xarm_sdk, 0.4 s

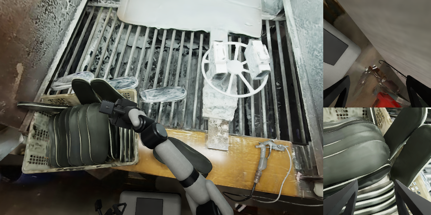R 576 102 278, 24 77 -59, 97 -17 18, 48. L 183 113 -141, 46 -49 -74, 57 -48 67, 74. Base. Camera 347 -117 939, 37 4 -93, 6 -100 -2
right.set_servo_cartesian([576.0, 102.5, 277.6, 163.0, -52.0, 93.6])
right.set_gripper_position(455)
left.set_servo_cartesian([183.5, 113.3, -141.4, 138.0, 3.4, 47.3])
left.set_gripper_position(703)
base.move(0.0, 0.0, 0.0)

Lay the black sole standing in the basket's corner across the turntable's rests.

right.set_servo_cartesian([578.4, 160.9, 277.7, 160.0, -52.4, 100.1])
right.set_gripper_position(448)
left.set_servo_cartesian([153.9, 211.4, -177.1, 142.6, 4.6, 50.4])
left.set_gripper_position(698)
